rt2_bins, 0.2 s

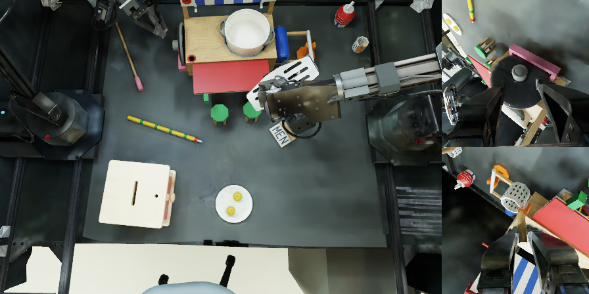R 93 -105 184, 63 -21 -75, -35 78 -52, 10. L 235 196 127, -52 -54 -66, 77 5 -64, 39. Camera -239 26 818, 22 1 -97, 2 -100 -1

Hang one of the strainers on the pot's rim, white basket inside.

0 144 152 147 128 128 141 255 128 128 128 128 128 128 86
